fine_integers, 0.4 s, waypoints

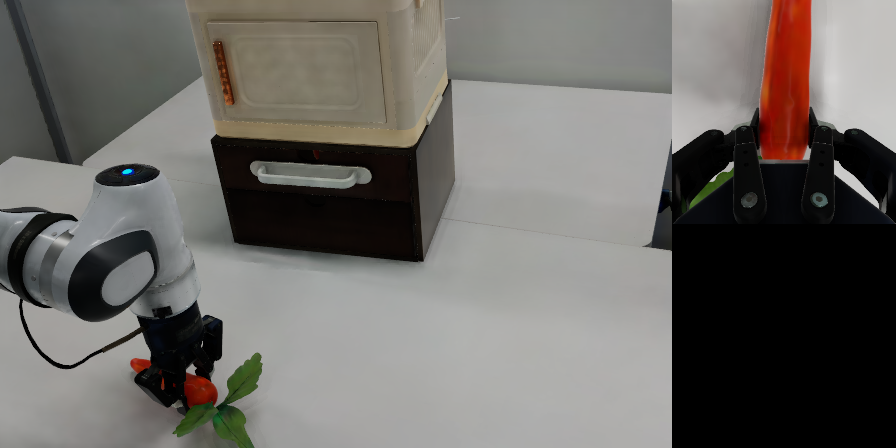R 524 2 21, -1 0 -100, 100 -5 -1, 43. Camera 59 -615 751, 67 50 -55, 52 -84 -12
52419,231,2141,-22740,-21657,100,4313

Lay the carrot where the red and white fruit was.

53071,-2,1613,-22798,-21569,-43,310
